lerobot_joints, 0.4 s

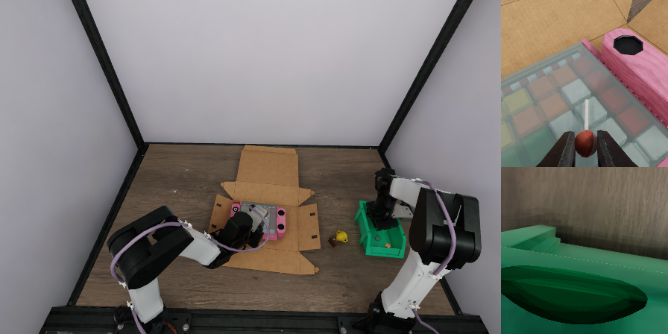R joints -13 106 67 -46 13 71, 319 -414 21, 1 -23 -97, -99 -10 1, 16. L joints -48 102 33 39 -8 -5, 307 11 43, 68 -54 -50, -62 -78 0, 13. Camera -130 48 804, 68 0 -73, 2 -100 1
{"right_j1.pos": -12.6, "right_j2.pos": 106.2, "right_j3.pos": 66.7, "right_j4.pos": -46.3, "right_j5.pos": 12.7, "right_j6.pos": 70.7, "right_grip.pos": 18, "left_j1.pos": -47.9, "left_j2.pos": 101.7, "left_j3.pos": 32.9, "left_j4.pos": 38.7, "left_j5.pos": -7.6, "left_j6.pos": -5.0, "left_grip.pos": 14}

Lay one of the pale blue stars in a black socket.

{"right_j1.pos": -12.9, "right_j2.pos": 101.4, "right_j3.pos": 79.8, "right_j4.pos": -64.3, "right_j5.pos": 12.5, "right_j6.pos": 70.5, "right_grip.pos": 15, "left_j1.pos": -47.5, "left_j2.pos": 89.6, "left_j3.pos": 42.9, "left_j4.pos": 11.7, "left_j5.pos": -10.1, "left_j6.pos": -16.7, "left_grip.pos": 10}
